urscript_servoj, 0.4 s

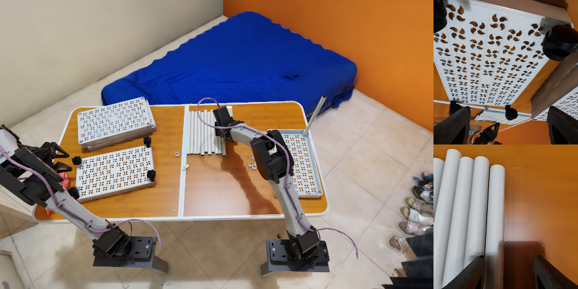R joints 30 142 104 -13 17 20, 547 -50 26, 67 5 -75, 7 -100 0, 38. L joints 53 122 107 -88 27 -63, 277 555 150, 25 -43 -87, 87 49 1, 61. Camera -137 -37 947, 53 2 -85, 2 -100 -1
servoj([0.5245, 2.4754, 1.8068, -0.2262, 0.2918, 0.3467]) # right
rq_move(147) # right
servoj([0.9316, 2.1320, 1.8677, -1.5301, 0.4692, -1.0999]) # left
rq_move(80) # left

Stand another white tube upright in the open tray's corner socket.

servoj([0.5023, 2.4625, 1.7479, -0.1765, 0.2794, 0.3302]) # right
rq_move(148) # right
